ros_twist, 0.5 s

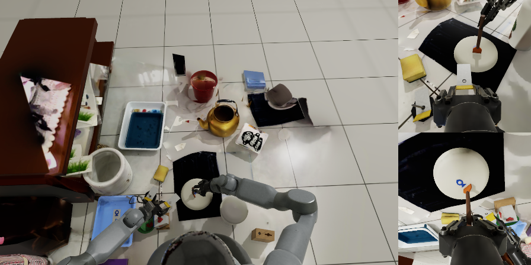R 450 23 162, 15 61 -77, -97 26 1, 12. L 382 180 94, 39 -42 -82, -74 -67 0, 43. Camera 66 -1 1542, 48 -2 -88, -4 -100 0

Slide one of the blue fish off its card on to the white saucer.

right_twist: {linear: {x: 0.001, y: 0.000, z: 0.000}, angular: {x: 0.00, y: 0.00, z: 0.00}}
right_gripper: {position: 0.000}
left_twist: {linear: {x: -0.034, y: 0.116, z: 0.037}, angular: {x: -0.01, y: 0.00, z: 0.39}}
left_gripper: {position: 0.033}
